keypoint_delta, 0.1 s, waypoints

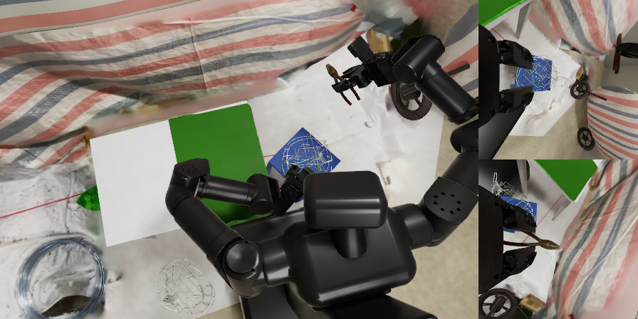R 385 1044 566, -33 89 30, 66 0 75, 39. L 261 1176 229, 47 70 54, 76 -1 -65, 44. Camera 1216, 0 97 24, 100 0 0

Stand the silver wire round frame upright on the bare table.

R501500500525501528474501470 L503507506503499497496499503
